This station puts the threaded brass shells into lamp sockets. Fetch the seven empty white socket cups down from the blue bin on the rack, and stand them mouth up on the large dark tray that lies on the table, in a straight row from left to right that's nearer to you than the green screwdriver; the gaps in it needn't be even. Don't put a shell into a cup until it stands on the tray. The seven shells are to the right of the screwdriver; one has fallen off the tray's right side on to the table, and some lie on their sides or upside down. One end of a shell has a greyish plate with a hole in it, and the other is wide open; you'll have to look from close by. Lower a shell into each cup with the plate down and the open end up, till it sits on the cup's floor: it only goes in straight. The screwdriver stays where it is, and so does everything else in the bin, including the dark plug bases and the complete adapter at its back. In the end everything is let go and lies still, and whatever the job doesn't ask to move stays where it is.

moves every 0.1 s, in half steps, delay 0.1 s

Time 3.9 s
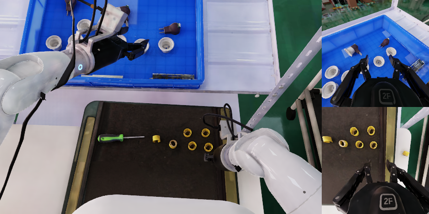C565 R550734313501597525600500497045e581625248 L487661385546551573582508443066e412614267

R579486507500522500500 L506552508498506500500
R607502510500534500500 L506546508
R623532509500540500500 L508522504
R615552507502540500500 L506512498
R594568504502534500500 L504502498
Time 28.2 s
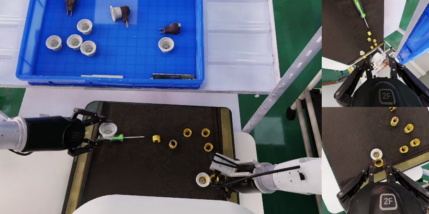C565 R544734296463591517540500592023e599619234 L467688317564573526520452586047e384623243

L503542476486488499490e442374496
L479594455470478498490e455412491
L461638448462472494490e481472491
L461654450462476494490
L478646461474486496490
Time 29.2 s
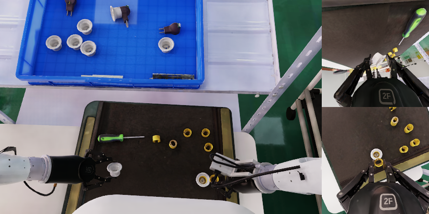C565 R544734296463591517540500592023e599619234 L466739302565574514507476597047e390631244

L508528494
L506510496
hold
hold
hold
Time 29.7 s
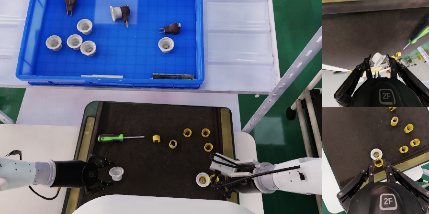C565 R544734296463591517540500592023e599619234 L466741301566574514506477597047e394635245

hold
L502512500
L502524500
L502532496
L504530496
L504518498498498500520
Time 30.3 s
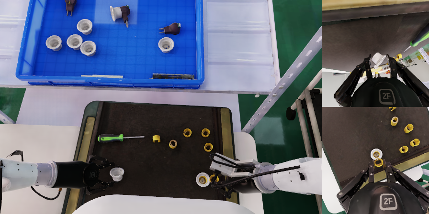C565 R544734296463591517540500592023e599619234 L466746301565574514506476597047e397637246

L504506498498498500520
L500502500500500500516
L494504498
hold
hold
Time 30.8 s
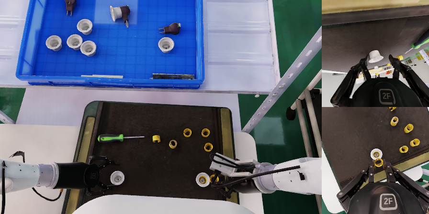C565 R544734296463591517540500592023e599619234 L467747301566574514506477597065e398638246

hold
L494480500
L490458499
L482450499
L478452503
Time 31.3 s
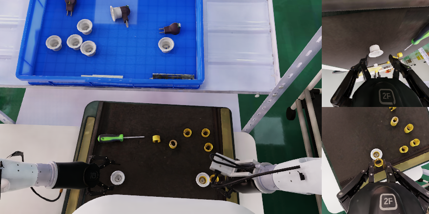C565 R544734296463591517540500592023e599619234 L466739300566574513505478597065e393635244

L484472503
L488490505
L492500500
L496500500
hold
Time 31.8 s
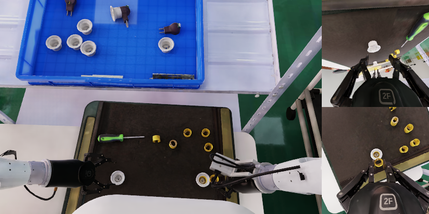C565 R544734296463591517540500592023e599619234 L465737301566574514505477597065e390632243

L496502502
hold
hold
hold
hold
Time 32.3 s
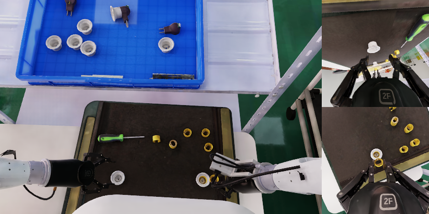C565 R544734296463591517540500592023e599619234 L465737301565574514508475596065e389632243

L502490498514516503500
L502482500528532506500
L498482506547550509500
L496486508559564512500
L500492502561568512500
L500496498561568512500
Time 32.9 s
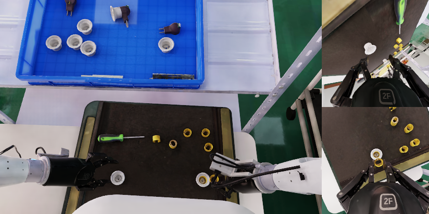C565 R544734296463591517540500592023e599619234 L464734301565574515556439556065e389631243

L502500498559568512500
L504500496559568512500
L504500500561568512500
L502502500561568512500
L504504498561570514500
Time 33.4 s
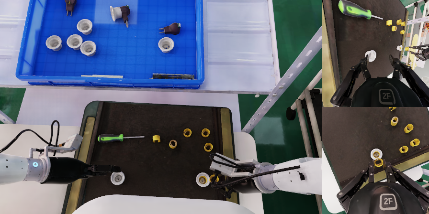C565 R544734296463591517540500592023e599619234 L464734302565574515575440472065e390633242

L504504498559568514500
L506504498559568512500
L506506500561570512500
L504512498559568512500
L504516498559566512500
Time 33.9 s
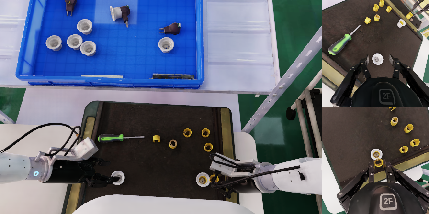C565 R544734296463591517540500592023e599619234 L464735302565574515544479412065e391635243

L504522498541546508500
L502528498520524505500
L504518498506510502500
L506506498
L504498500
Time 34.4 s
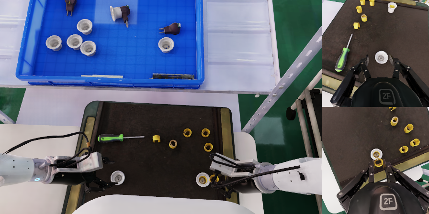C565 R544734296463591517540500592023e599619234 L465740302565575514522500402065e394637243

L502496502
hold
hold
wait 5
L508518496
L513536491
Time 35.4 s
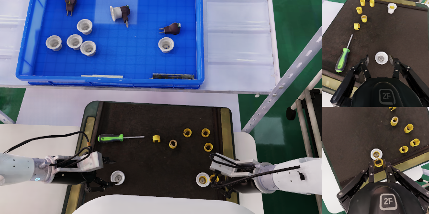C565 R544734296463591517540500592023e599619234 L465741302565574515522500402065e396638243

L519546485
L521542487
L515524491500498498466
L510508497500498498466
L504502500500500500476
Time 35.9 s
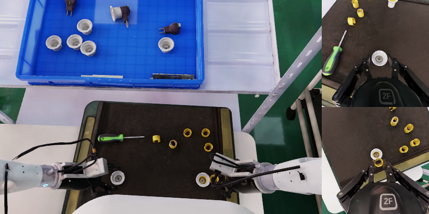C565 R544734296463591517540500592023e599619234 L468748300566574515523500403047e399641243

L500502500500500500485
L502502500502502500485
L502502500500502502485
L502484498
L500466498
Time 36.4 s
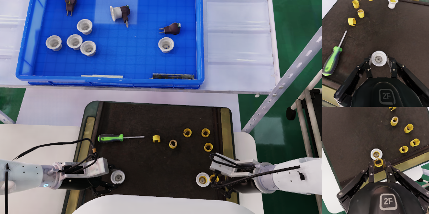C565 R544734296463591517540500592023e599619234 L469747299565574514522499403047e398641242

L494458504
L490462505
L516470505
L540476504
L584480501
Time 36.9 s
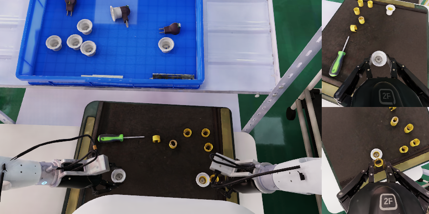C565 R544734296463591517540500592023e599619234 L472739299565575514523499403047e394638242

L612482501
L640484499504506498490
L648488499506506498490
L652498499504504498490
L654502497504506498490
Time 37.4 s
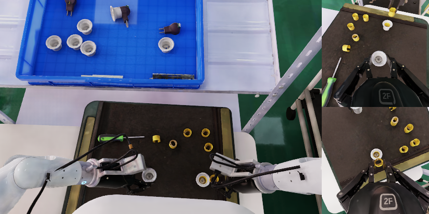C565 R544734296463591517540500592023e599619234 L502738299565575515523499403047e404640247

L640510497502506498490
L624516498
L586520499
L562518496
L528512498
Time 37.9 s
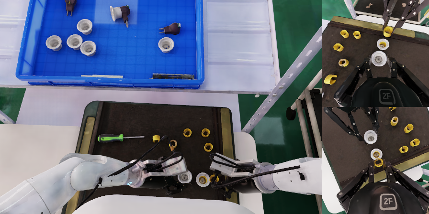C565 R544734296463591517540500592023e599619234 L528743299566574514521500402047e422644253

L512506495
hold
hold
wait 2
L502508498
L500516498
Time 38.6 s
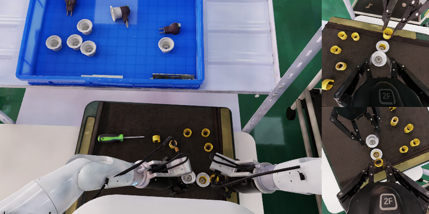C565 R544734296463591517540500592023e599619234 L528744299566574514520500402047e425646253

L500520498
L502520498
L502510500500498500519
L502502500500498500519
L502498500502502500515
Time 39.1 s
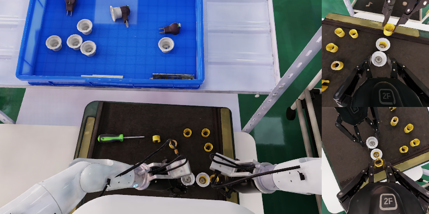C565 R544734296463591517540500592023e599619234 L529747299566574514521500402063e427647252

L498502500500502500505
hold
hold
hold
L500474500
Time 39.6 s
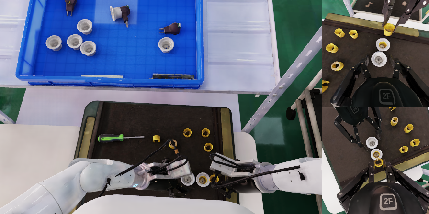C565 R544734296463591517540500592023e599619234 L528747299566574514521500402065e425645253

L498450502
L489410513
L481384519
L474364532506502502500
L466362540506502502500
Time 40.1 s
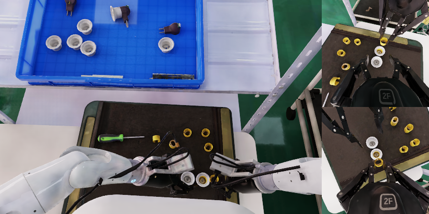C565 R544734296463591517540500592023e599619234 L528725299566574513521498402065e417635258

L455364549
L453364555
L446368565
L440372568
L433380578504496498500
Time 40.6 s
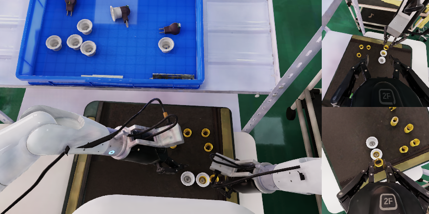C565 R544734296463591517540500592023e599619234 L515690311566574513520500402065e408616265

L429384582504496494500
L421396587504488492500
L419402591506478492500
L414414593510472493500
L412418596510468493500
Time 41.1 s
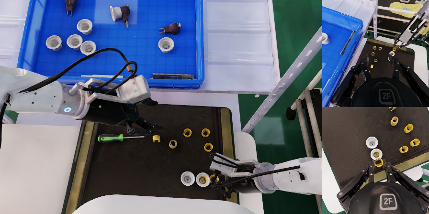C565 R544734296463591517540500592023e599619234 L497667332567569526534502406065e400604263

L406430602512464493500
L404436608514462493500
L402450608514458493500
L403456610514456493500
L403470610516456493500
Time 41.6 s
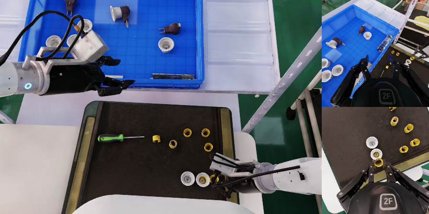C565 R544734296463591517540500592023e599619234 L474654359557560556566507425065e392603258

L403482612516456493500
L407500610515456491500e493538488
L409510612515456489500e506548496
L420532607511458489500
L430546606506462492500
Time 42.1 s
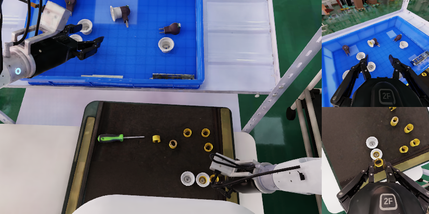C565 R544734296463591517540500592023e599619234 L450654388533548581591507459065e394609258

L450558595502470494500
L465562584498474494500
L483552557498484496500
L496536538500492496500
L501518520
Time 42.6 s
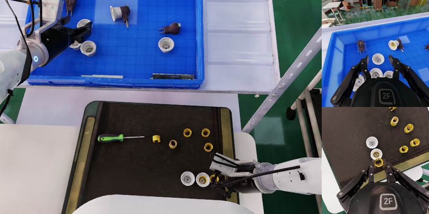C565 R544734296463591517540500592023e599619234 L442665404522547586596504474065e404614264

L500510506
hold
hold
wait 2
R476484501 L502518508
R454470505 L503536516
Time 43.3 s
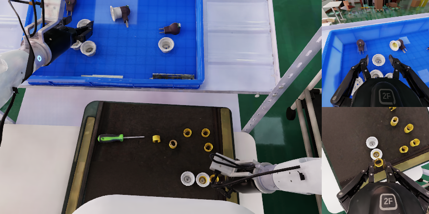C565 R542733297463591517542500591023e597619236 L442668406521547586597504474065e409615265

R415488511 L507546518
R394516510 L509544515498498498500
R412532505 L509524509498498498466
R448536503 L506510502498498498466
R484534499 L502498502500500500476
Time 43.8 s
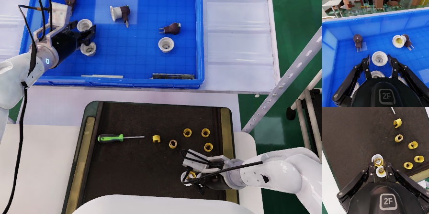C565 R525736299463591517540500591023e592621241 L443675408521548585597502475047e414617267

R492524498 L500498502500500502485
R500520500 L502472494500500500485
R500522498 L503448488500500500485
R498520498 L504412468502504504490
R496518498 L509392447500506506490
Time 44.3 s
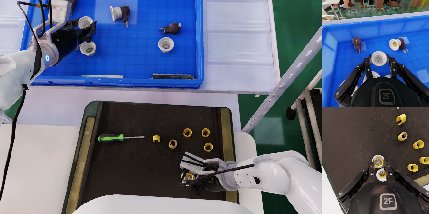C565 R524742299463591517540499592023e589625242 L446667404522548585597500475047e408613266

R496510498500500502515 L525394422498516508490
R496504498500500502515 L536406406496522508490
R498500502500502502512 L547440389492528506490
L555460384490532507490
R501482518502504500500 L559488380488534505490
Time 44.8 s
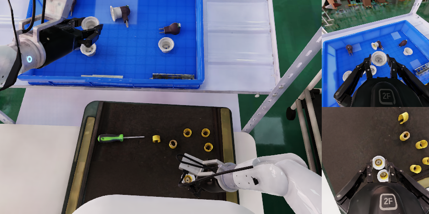C565 R523743299462591517540500591036e588625242 L460649379537554576589504454048e393603259

R502466534502506500500 L565500382488536503490
R505456574504522500508 L565522384488538501490
R504458604504538502508 L567532388488540501490
R502472626508544506505 L565554390488538499490
R502486634508550507500 L568564392488536497490
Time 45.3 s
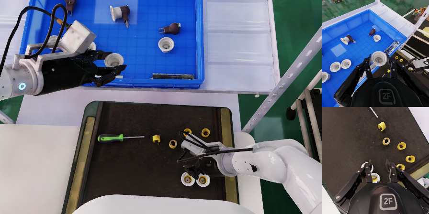C565 R525735318467590528562498578043e584623246 L479653350560560553566500425048e388603255

R503504618506546508500 L564580394490534497490
R498512606508540507500 L564586398492534496490
R498520572506528506500 L564596402494530494490e511572487
R497522544502514504500 L566602406494526494490e515578485
R497512520500506502500 L562616406496522494490
